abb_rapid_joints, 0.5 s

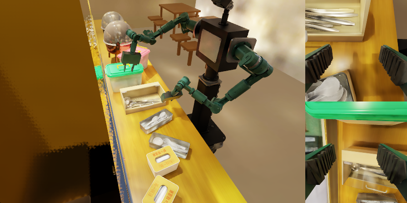R joints -28 75 63 -63 20 108 114, 606 -265 285, 25 -14 -96, -97 -9 -24, 60. L joints 57 98 -57 -81 -33 82 34, 352 32 114, 2 -57 -82, -100 -3 0, 71. Camera 802 1058 1012, -23 -74 -63, -95 30 0
T_ROB_R: MoveAbsJ [-28.3,75.1,62.7,-63.2,19.9,107.6,114.3], vmax, fine, tool0;
T_ROB_R: g_MoveTo 60.2;
T_ROB_L: MoveAbsJ [57.5,97.8,-57.3,-81.1,-32.9,82.4,34.3], vmax, fine, tool0;
T_ROB_L: g_MoveTo 71.0;

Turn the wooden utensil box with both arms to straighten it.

T_ROB_R: MoveAbsJ [-30.7,75.2,62.6,-62.0,19.6,104.7,114.4], vmax, fine, tool0;
T_ROB_R: g_MoveTo 0.0;
T_ROB_L: MoveAbsJ [57.4,96.6,-54.6,-78.8,-34.5,78.6,33.9], vmax, fine, tool0;
T_ROB_L: g_MoveTo 0.0;
